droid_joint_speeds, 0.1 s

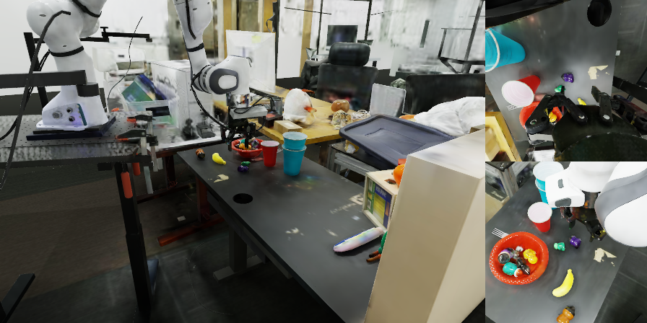R joints -18 46 11 -119 -36 162 -80, 543 -23 106, 0 -2 -100, -97 -22 0, 68. Camera 351 -1141 548, 17 90 -40, 98 -18 1

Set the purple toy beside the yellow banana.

[-0.02, 0.06, 0.00, 0.06, -0.02, -0.01, -0.01, 0.23]
